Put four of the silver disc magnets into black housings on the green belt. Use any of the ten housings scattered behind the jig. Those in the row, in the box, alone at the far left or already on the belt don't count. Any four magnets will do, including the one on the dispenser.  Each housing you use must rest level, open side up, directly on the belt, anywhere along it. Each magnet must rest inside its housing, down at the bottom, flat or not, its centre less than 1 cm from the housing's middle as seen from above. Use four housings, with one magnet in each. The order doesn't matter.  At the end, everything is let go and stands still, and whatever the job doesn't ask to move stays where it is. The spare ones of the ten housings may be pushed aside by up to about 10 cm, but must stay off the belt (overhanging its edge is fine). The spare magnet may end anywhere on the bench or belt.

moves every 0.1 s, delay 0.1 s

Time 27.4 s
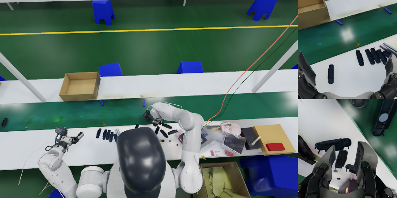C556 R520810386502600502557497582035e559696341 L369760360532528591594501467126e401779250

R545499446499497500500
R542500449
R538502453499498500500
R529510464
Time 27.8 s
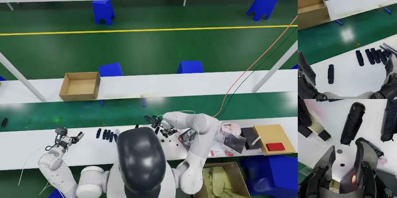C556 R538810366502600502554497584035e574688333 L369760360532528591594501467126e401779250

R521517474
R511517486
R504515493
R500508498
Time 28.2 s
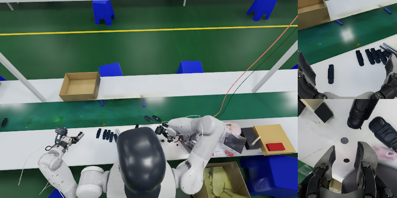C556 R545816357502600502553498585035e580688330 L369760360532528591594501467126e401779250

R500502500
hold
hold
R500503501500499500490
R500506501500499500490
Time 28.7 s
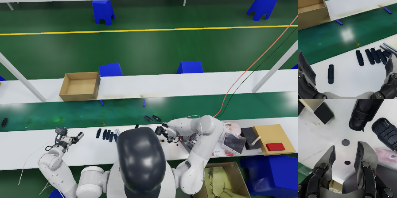C556 R545818357502600501553498585033e580689331 L369760360532528591594501467126e401779250

R499507500500500500494
R499505500
R500504501
R499503501
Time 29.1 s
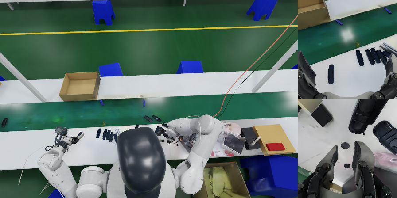C556 R545820357502600501553498585025e579691332 L369760360532528591594501467126e401779250

R499503501
R499502500
R500500500
hold
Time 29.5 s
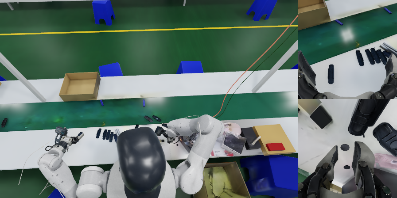C556 R545821357502600501553498585025e579691332 L369760360532528591594501467126e401779250

hold
hold
R500501500
R500502500
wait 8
R500502500500500500483
R500502500500500500483
R501502500500500500490
R501500500
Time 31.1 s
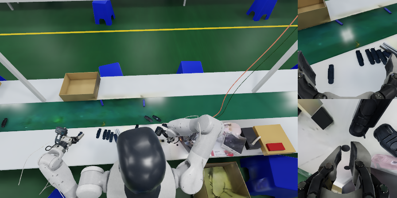C556 R544821357502600501553498585013e579691332 L369760360532528591594501467126e401779250

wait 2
R501493500500500500505
R501487500
R494477508500508500500
R488471516500515500500
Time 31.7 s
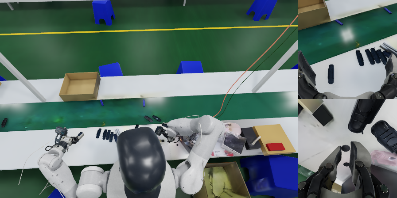C556 R545817357502600501555498584013e579690331 L369760360532528591594501467126e401779250

R480481530502516500500
R477494536501516500500
R479503529500513500500
R483505523501510500500
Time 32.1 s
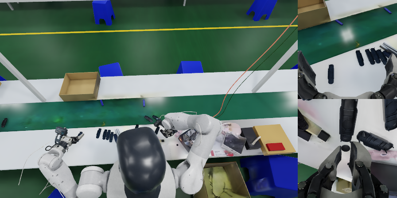C556 R537811368503600501573498568013e576689333 L369760360532528591594501467126e401779250

R490507512500506500500
R495508506
R498505502
R498501501
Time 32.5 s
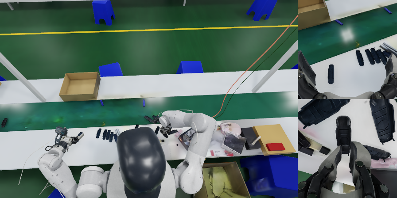C556 R534814372503600501578497563013e572693337 L369760360532528591594501467126e401779250

R499500500
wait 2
R498503499
R498507499
R499507499
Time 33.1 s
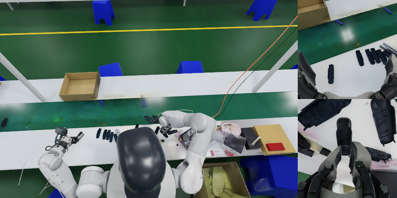C556 R533816372503600501578497563013e572694337 L369760360532528591594501467126e401779250

R500505500
hold
hold
hold
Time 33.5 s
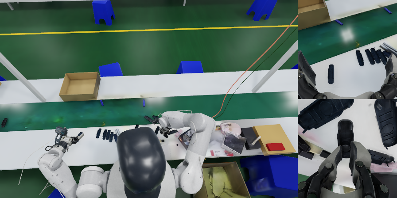C556 R533817372503600501578498563013e572695338 L369760360532528591594501467126e401779250

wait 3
R500499500500500500528
R500499500500500500528
R500503500500499500518
R500506500
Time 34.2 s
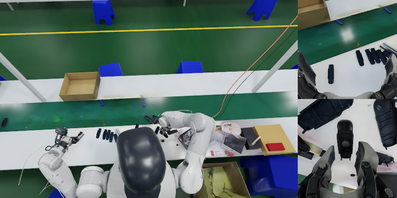C556 R533817372503600501578497563038e571695338 L369760360532528591594501467126e401779250

R500508500
R500508500
R500505499
R500502499
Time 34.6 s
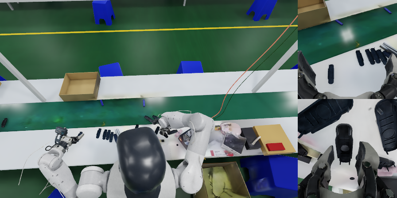C556 R533820372503600501577497563040e571697339 L369760360532528591594501467126e401779250

hold
hold
R500500500500499500477
R500499500500499500477
